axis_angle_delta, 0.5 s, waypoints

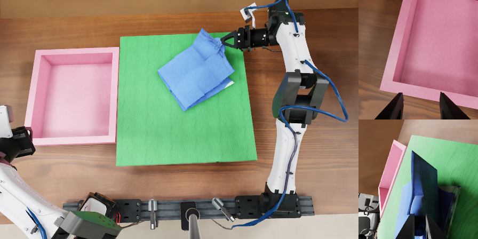R 520 -133 151, 12 94 -31, 37 -33 -87, 12. L 212 443 211, 62 12 -77, 19 -98 0, 32. Camera 18 18 885, 31 0 -95, -3 -100 -1

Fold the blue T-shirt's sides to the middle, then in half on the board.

right position: -0.2 -1.8 -2.7; rotation: -0.26 0.87 -0.42 5.3; gripper: 0.0
left position: 0.1 0.0 0.0; rotation: 0.96 0.25 0.11 0.2; gripper: 3.2
